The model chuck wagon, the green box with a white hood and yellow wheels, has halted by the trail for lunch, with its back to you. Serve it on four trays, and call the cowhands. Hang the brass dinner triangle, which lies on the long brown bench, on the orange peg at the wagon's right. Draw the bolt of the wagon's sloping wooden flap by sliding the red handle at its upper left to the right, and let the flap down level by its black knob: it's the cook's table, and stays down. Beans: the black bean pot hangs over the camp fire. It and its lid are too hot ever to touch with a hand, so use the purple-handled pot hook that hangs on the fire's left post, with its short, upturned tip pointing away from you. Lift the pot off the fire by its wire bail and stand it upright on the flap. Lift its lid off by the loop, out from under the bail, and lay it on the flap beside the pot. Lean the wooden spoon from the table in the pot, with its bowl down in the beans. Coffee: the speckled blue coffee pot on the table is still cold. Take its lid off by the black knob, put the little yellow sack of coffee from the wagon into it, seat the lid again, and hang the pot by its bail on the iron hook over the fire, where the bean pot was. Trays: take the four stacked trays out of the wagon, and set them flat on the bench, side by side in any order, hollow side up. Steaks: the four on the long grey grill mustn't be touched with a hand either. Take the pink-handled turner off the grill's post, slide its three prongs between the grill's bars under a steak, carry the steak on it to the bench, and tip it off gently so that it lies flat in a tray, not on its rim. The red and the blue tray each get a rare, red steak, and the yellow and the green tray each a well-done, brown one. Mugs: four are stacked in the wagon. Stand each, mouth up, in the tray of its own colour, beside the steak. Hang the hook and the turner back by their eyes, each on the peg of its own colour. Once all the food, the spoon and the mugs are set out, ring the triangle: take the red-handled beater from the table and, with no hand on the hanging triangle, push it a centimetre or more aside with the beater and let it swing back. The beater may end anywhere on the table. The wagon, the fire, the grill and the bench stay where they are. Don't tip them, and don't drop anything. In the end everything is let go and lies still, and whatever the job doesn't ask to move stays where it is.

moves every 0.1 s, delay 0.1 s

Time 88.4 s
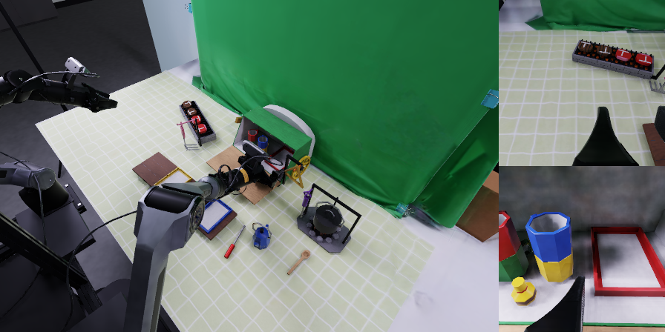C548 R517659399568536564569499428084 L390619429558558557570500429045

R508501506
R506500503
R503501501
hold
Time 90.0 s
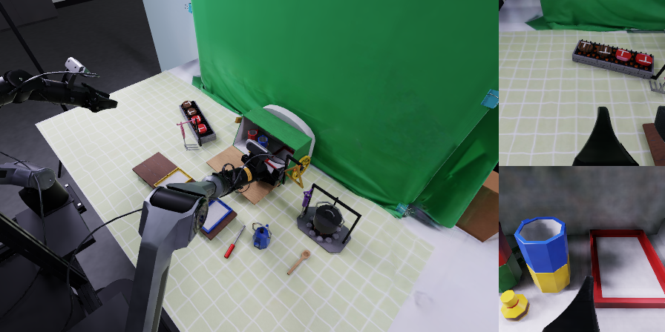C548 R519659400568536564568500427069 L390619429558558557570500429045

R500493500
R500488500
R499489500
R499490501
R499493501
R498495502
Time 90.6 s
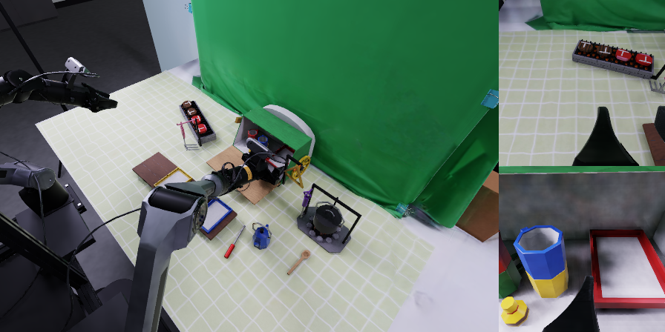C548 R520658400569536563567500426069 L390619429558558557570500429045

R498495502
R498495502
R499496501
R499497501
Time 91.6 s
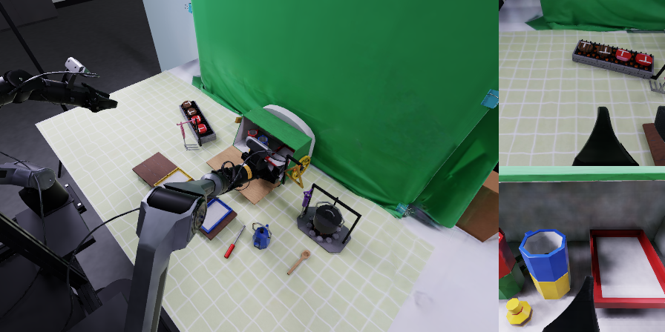C548 R519656400568536563568500427069 L390619429558558557570500429045

R470499472
R474499477
R475499477
R473498474
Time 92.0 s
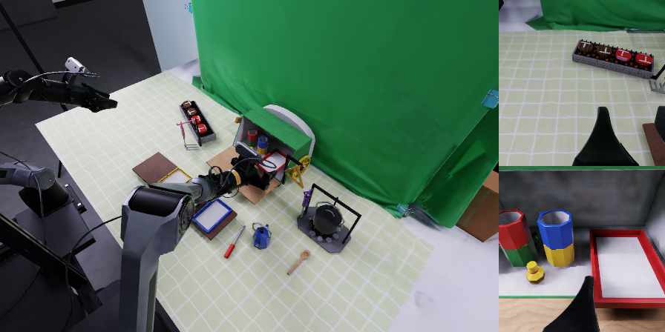C548 R511655392568537563568500427069 L390619429558558557570500429045

R471498469
R476499476
R473499479
R469500480501500500490
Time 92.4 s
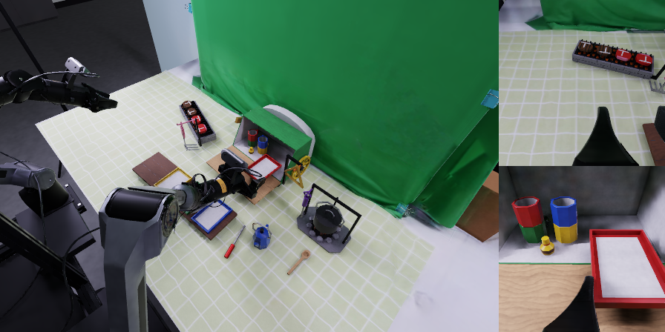C548 R501654385568536564569500427069 L390619429558558557570500429045

R463500479
R460501487501500500490
R459501494500500500490
R459502499500500500490
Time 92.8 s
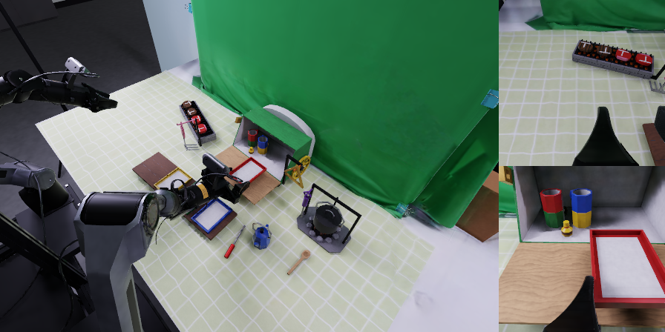C548 R488653381566536565570500429069 L390619429558558557570500429045

R470502499
R471501501500500499490
R467501503500499499490
R463502504
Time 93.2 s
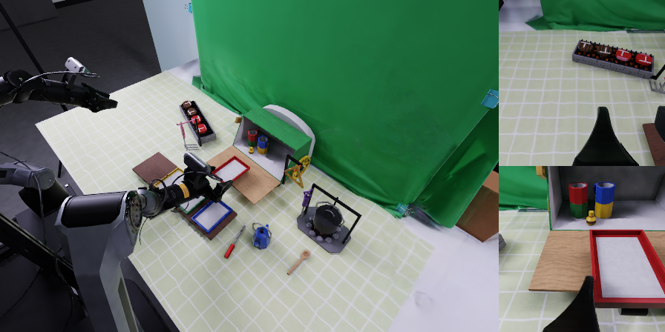C548 R476653382565536567571502430069 L390619429558558557570500429045

R469504503
R469506503498499498490
R467506503
R463506503499499498490
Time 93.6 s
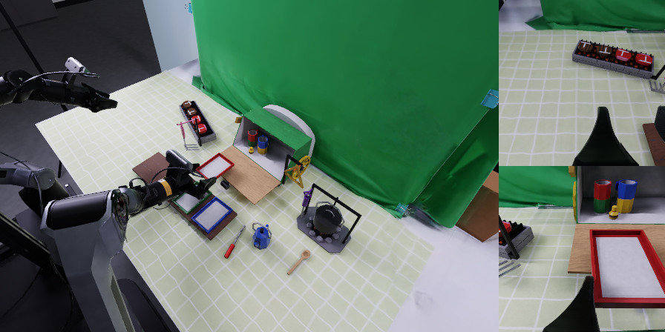C548 R464652384563536568573502431069 L390619429558558557570500429045

R469506502
R469506502
R467505503498500498490
R463505503498500498490
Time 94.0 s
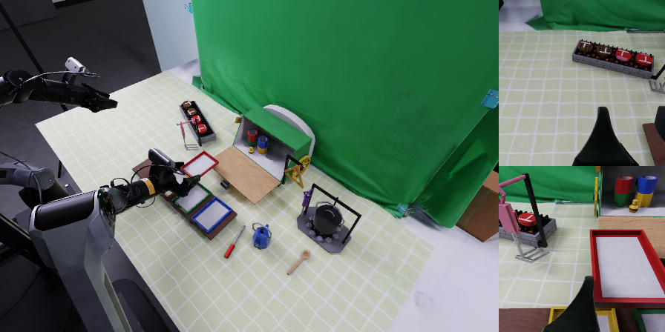C548 R452652386562536570574502433069 L390619429558558557570500429045

R470506502
R469507502498499498490
R467507503
R464506504499499498490
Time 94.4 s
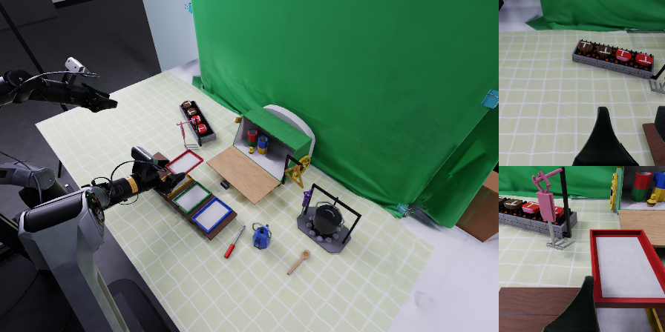C548 R440653389560536571576502435069 L390619429558558557570500429045

R469506502
R469506502498499498490
R467507503
R465507503498499498490
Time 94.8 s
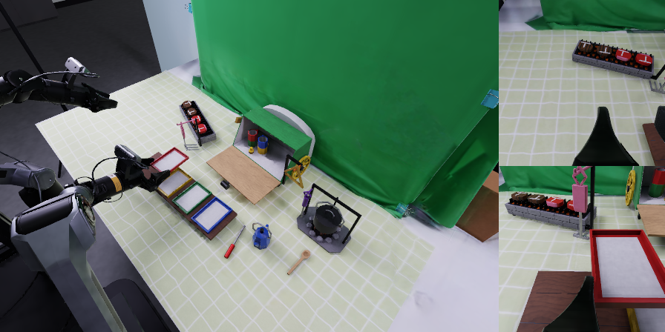C548 R427653391559536572577503436069 L390619429558558557570500429045

R470507501
R477513501
R484517502
R488519502
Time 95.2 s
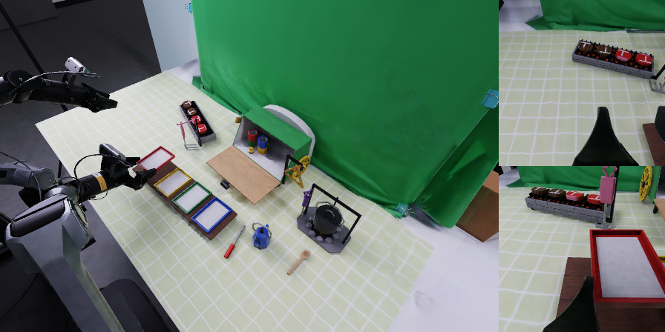C548 R417654393557537573578503438069 L390619429558558557570500429045

R494515500
R499514499
R502514499
R503515499
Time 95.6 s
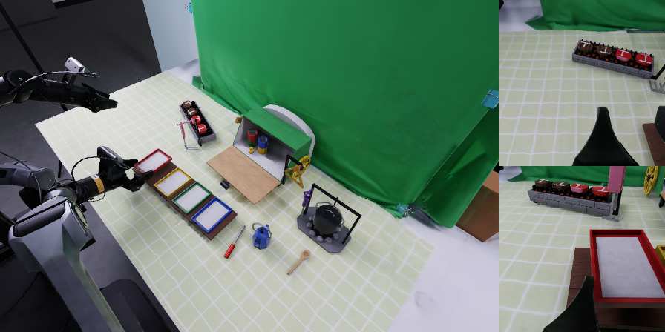C548 R414657394557537573578502438069 L390619429558558557570500429045

R503515499
R503515499
R503514500
R503513501
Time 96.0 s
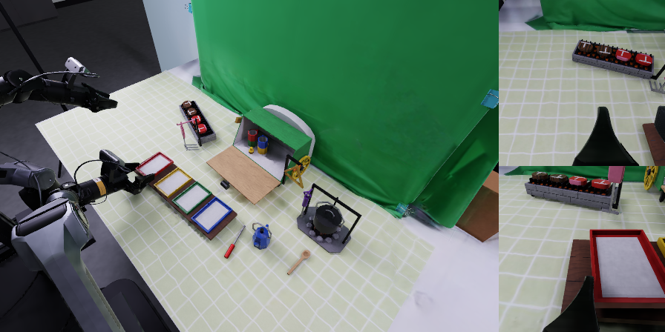C548 R414661393558538572578500437069 L390619429558558557570500429045

R503509501
R503506501
R502505500
R502505500
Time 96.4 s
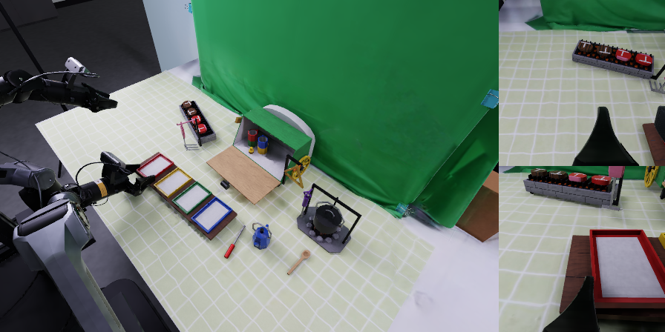C548 R414663393558538572578500437069 L390619429558558557570500429045

R502505500
R502504500
R502503499
R502501499
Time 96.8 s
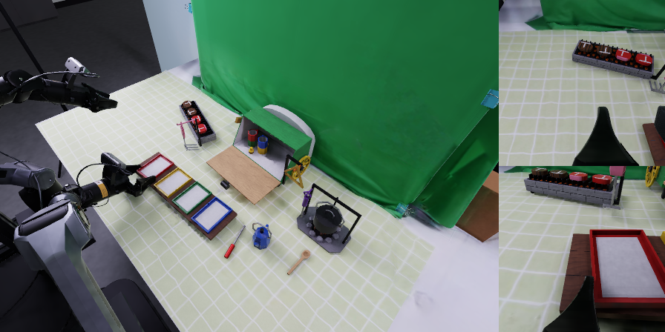C548 R414663394558537573578500438069 L390619429558558557570500429045

hold
hold
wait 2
R501501500500500500514
R500501500500499500510
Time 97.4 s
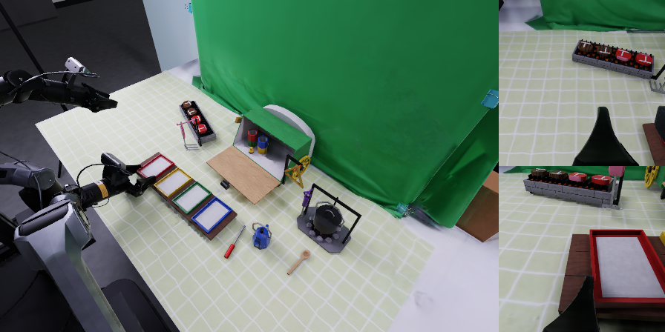C548 R414663393558537573578500437071 L390619429558558557570500429045

R500500500500500500506
hold
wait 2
R501481496500499499500
R502462491499498497500
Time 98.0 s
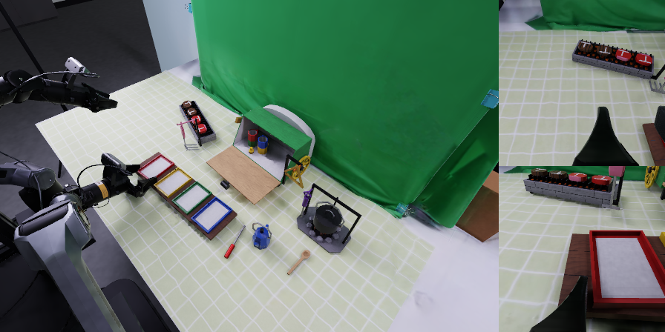C548 R415663393558536573578500438079 L390619429558558557570500429045

R513463484499494492494
R524473478498491488494
R520488483498492490500
R522496484498491491495
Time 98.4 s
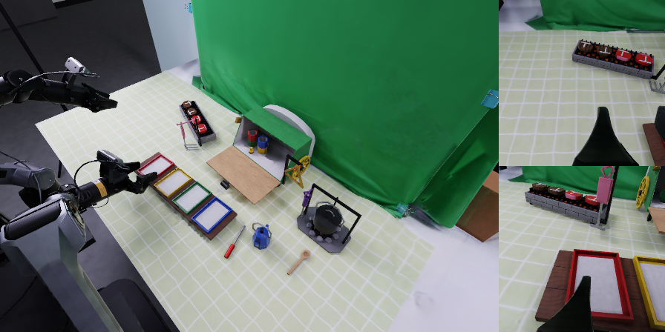C548 R420653388557532575581491442074 L390619429558558557570500429045

R526498483498489491495
R523498484498490493500
R525498484498490495494
R527498482497490496494
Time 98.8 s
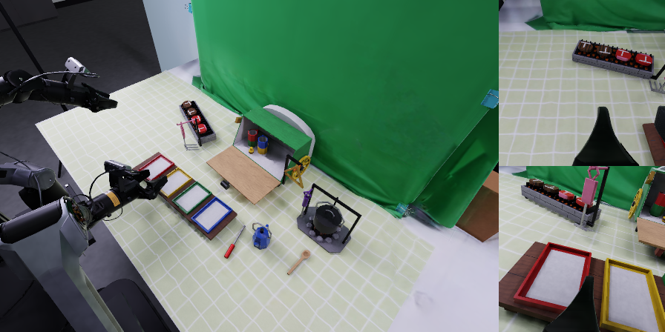C548 R429653382553529580585480451068 L390619429558558557570500429045

R528498480497490496500
R529499479497491498493
R530499478497491499493
R532499477497491500500
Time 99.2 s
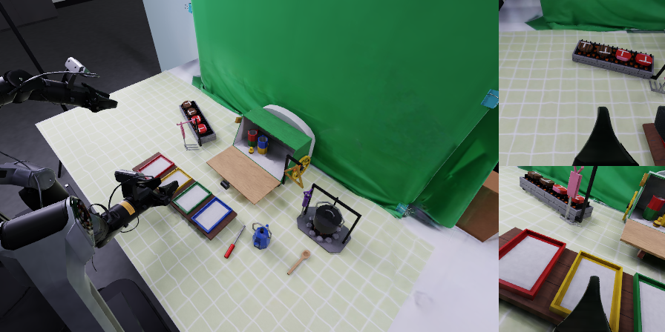C548 R439652374546530584588474461059 L390619429558558557570500429045

R521499484498494501500
R521500484498495503493
R525500481498496504493
R532501477497496504500
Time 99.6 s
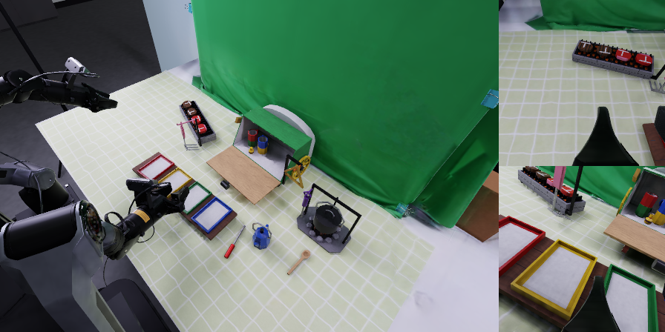C548 R448652368540532586591473468053 L390619429558558557570500429045

R522501484498497503500
R521501483499498504493
R525500480499499505493
R532501476498500506500
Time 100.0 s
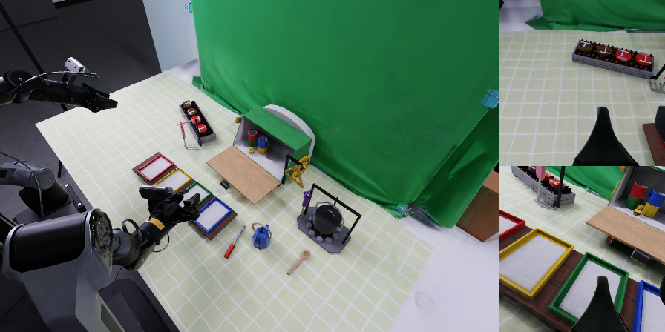C548 R457652362537535586592476471046 L390619429558558557570500429045

R522501483498500505500
R522501483499501505494
R526501480499502506494
R533501475499504507500
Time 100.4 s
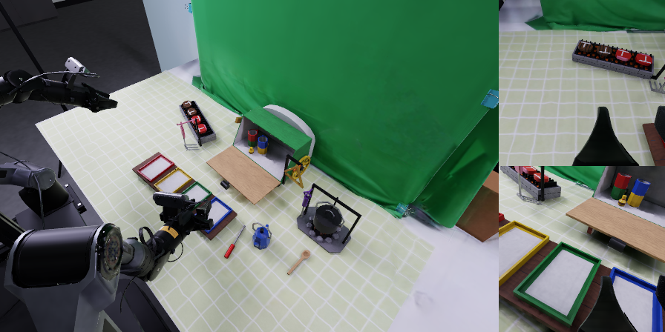C548 R466651355536538585593480470041 L390619429558558557570500429045

R522502482499502505500
R522502482499503505493
R526501479500504506493
R533501475500506507500
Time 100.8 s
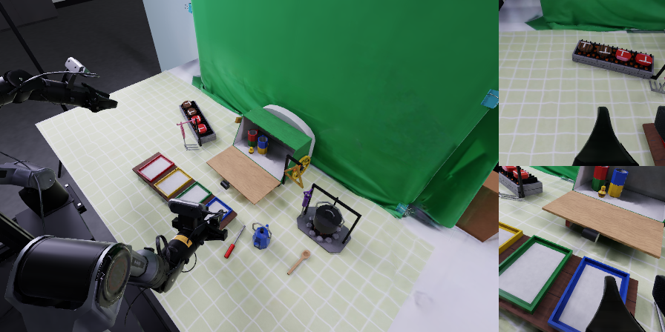C548 R476651349537540584593486466035 L390619429558558557570500429045

R522502482500504505500
R521502482499505505493
R526501479500506505493
R530502476500508506500
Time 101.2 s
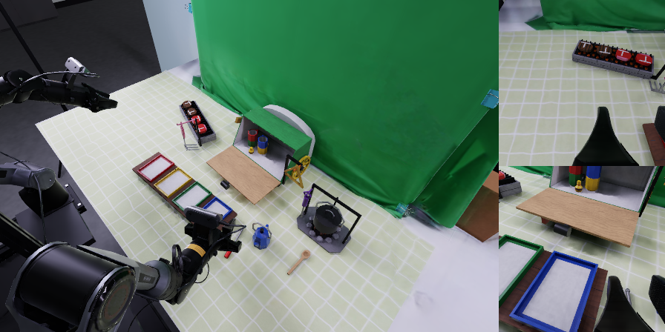C548 R485651342540541582591491460028 L390619429558558557570500429045

R522502482500505505500
R518502485499504504493
R516502486499504504493
R515501487499504503500
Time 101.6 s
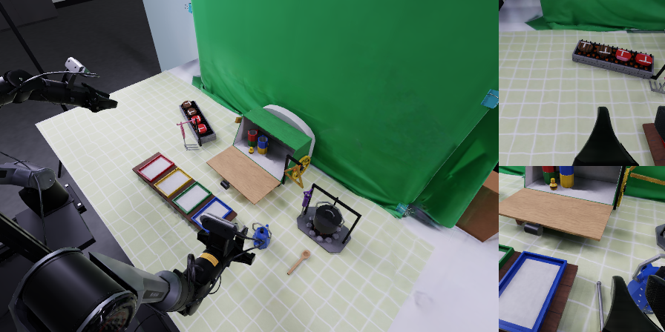C548 R493651336544543579588496453022 L390619429558558557570500429045

R513501489500504503500
R511501491500503502500
R509500492500503502500
R508500493
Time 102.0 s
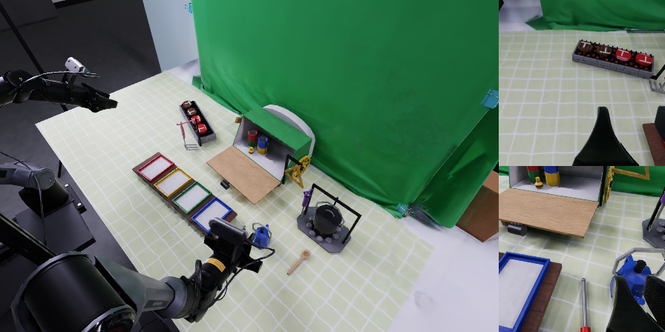C548 R497652333546544577587498450020 L390619429558558557570500429045

R508500494
R508500495500502501500
R508499495
R506499497
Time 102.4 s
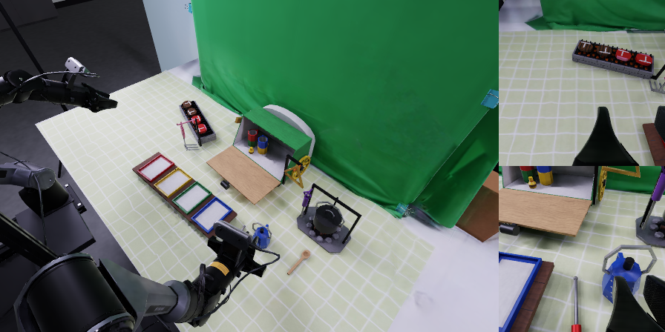C548 R499652331546545576586499448020 L390619429558558557570500429045

R504499498
R502499500
R503499500
R502499500
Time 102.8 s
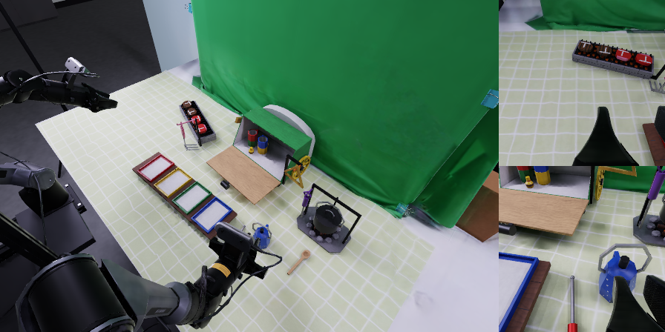C548 R500652330547545576585500448020 L390619429558558557570500429045

R502499500
R502499501
R502499501
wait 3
R504507507
R508512513500501500500
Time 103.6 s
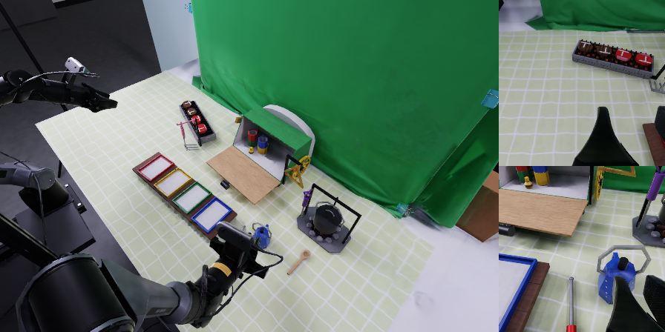C548 R501652330547545576585500448020 L390619429558558557570500429045

R507512513
R507508514
R507505514
R505503512
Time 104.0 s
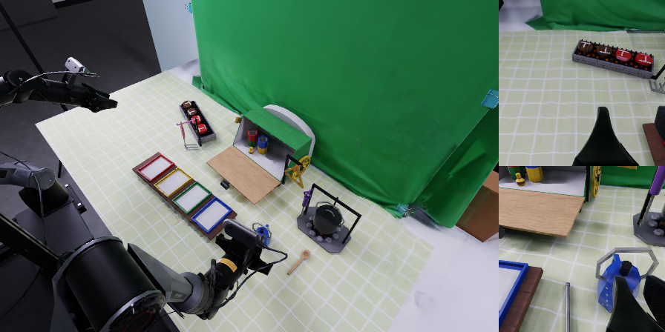C548 R504656334548546575584501446020 L390619429558558557570500429045

R504502511
R503502510
R503502510
R501503507
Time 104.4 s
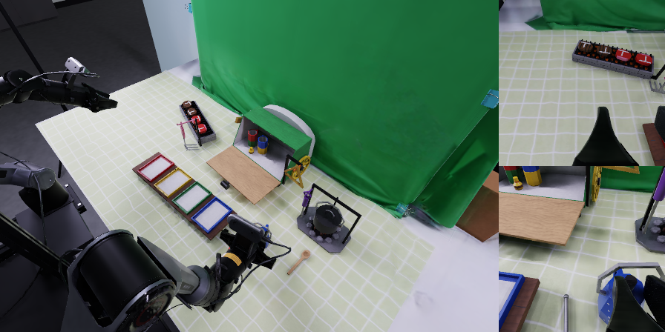C548 R506656337548545575584501446020 L390619429558558557570500429045

R499504504
R498504502
R498504501
R498503501
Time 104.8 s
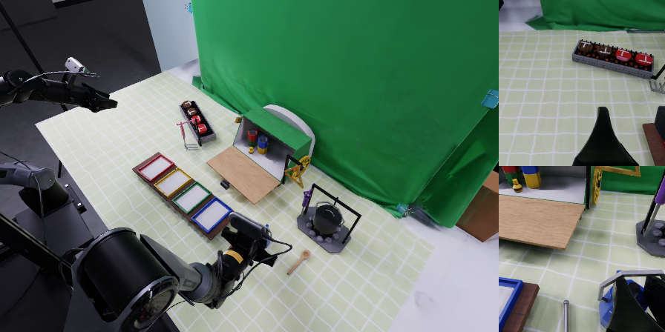C548 R506656338548545576584500446020 L390619429558558557570500429045

R498504501499499500494
R498503501499500500494
hold
hold
hold
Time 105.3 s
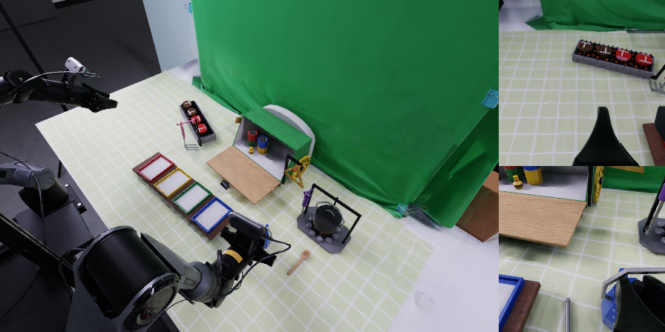C548 R506657339548545575584500446015 L390619429558558557570500429045

hold
R500500500500500500485
R500500500500500500485
R500500499500500500492
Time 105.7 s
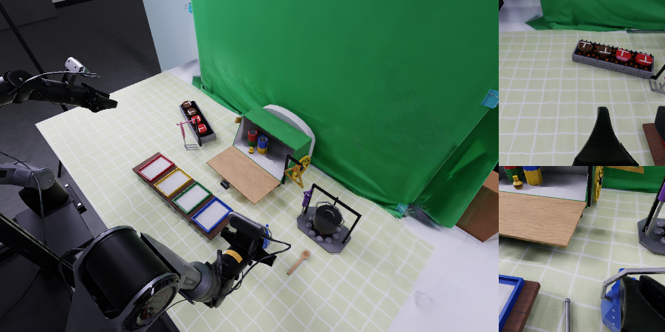C548 R506657339548545575584500446009 L390619429558558557570500429045

R500500499500500500492
R500500500500500500492
R500496500
R500491500
R500491500
R500493500
R501494501
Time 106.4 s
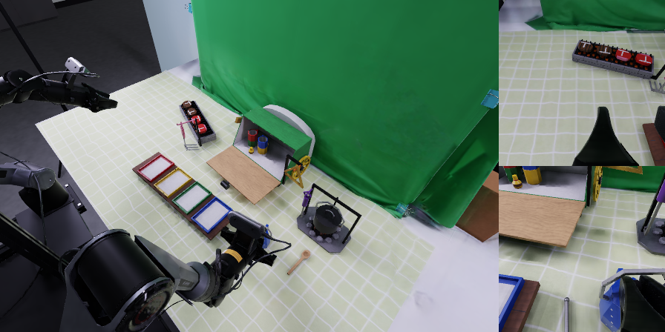C548 R506656338548546575584499446009 L390619429558558557570500429045

R500495501
R500495501
R500495501
R500496501
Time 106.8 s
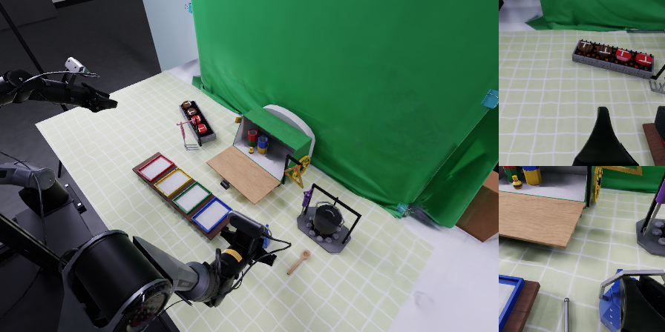C548 R506655338548546575584499446009 L390619429558558557570500429045

R500498501
hold
hold
hold
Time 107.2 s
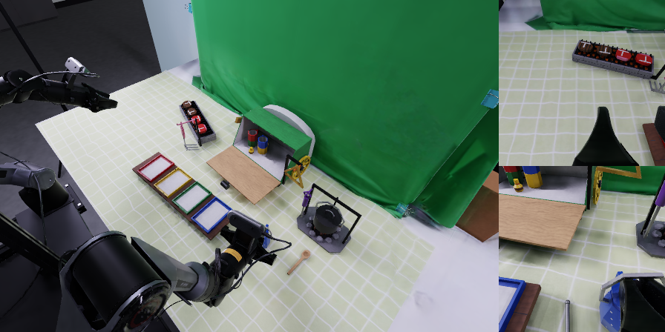C548 R506655338548545575584500446009 L390619429558558557570500429045

R496498493
R491497485
R488498478
R488500474
R505504474
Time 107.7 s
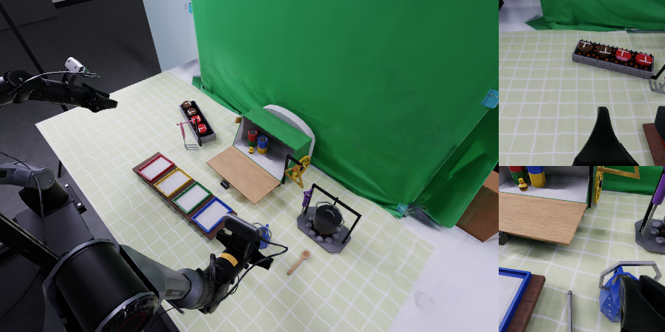C548 R503653334548545575585499447009 L390619429558558557570500429045

R520507474
R518506482
R520513487
R524515490
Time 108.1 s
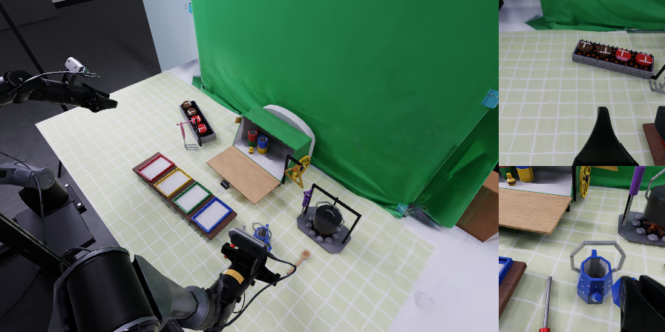C548 R508655327548545575584499446009 L390619429558558557570500429045

R522513492
R514515499
R509518504
R508519506
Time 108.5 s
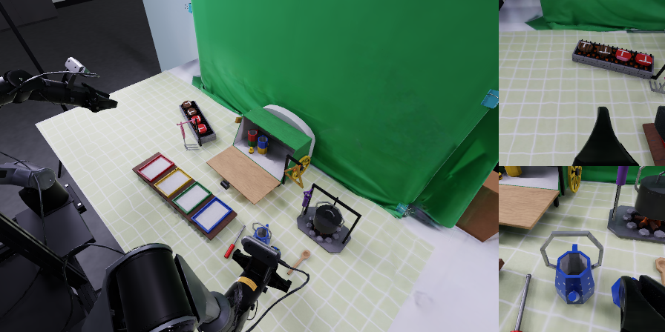C548 R514660325547546576585501447009 L390619429558558557570500429045

R506512504
R505510503
R503509504
R503510504
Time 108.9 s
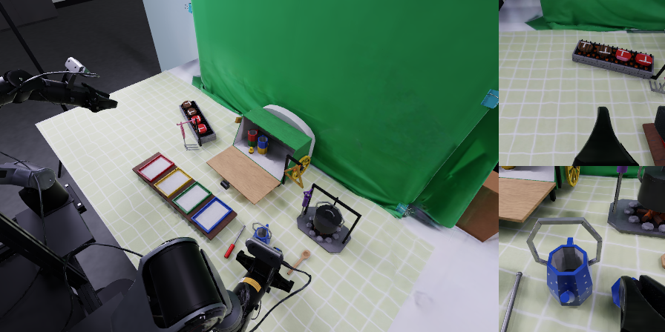C548 R516664327547546576585501447009 L390619429558558557570500429045

R503510504
R503509504
R503509504
R503509503
